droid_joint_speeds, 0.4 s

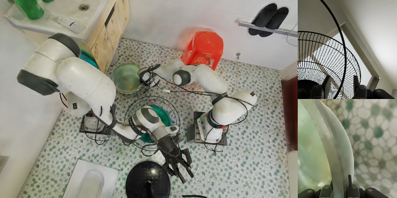R joints 40 91 21 -65 63 177 -12, 418 142 139, 5 52 -85, -27 -82 -51, 20. L joints -72 -3 -39 -138 -142 117 5, -351 -148 848, -80 -58 15, 56 -63 54, 40. Camera -294 21 1514, 37 2 -93, 9 -100 2

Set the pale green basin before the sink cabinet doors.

[0.10, 0.23, -0.09, 0.31, -0.09, -0.09, 0.15, 0.93, 0.00, 0.00, 0.00, 0.00, 0.00, 0.00, 0.00, 0.55]
